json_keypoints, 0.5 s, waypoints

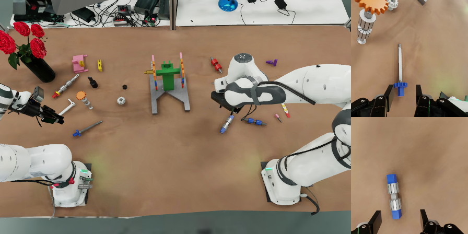R 305 -264 128, -19 1 -98, 67 73 -12, 64. L 256 578 137, -13 -67 -73, -72 -45 53, 34. Camera -177 3 1172, 39 0 -92, -1 -100 0
{"right": {"points": [328.2, -264.5, 245.7, 277.3, -294.4, 133.1, 333.6, -232.9, 122.7]}, "left": {"points": [271.2, 659.0, 224.2, 236.6, 566.3, 151.1, 275.6, 590.4, 122.2]}}

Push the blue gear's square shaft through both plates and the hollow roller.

{"right": {"points": [317.7, -252.7, 224.0, 273.7, -305.8, 117.2, 322.9, -240.9, 97.6]}, "left": {"points": [260.5, 680.9, 182.9, 217.0, 591.3, 110.5, 252.4, 617.5, 77.7]}}
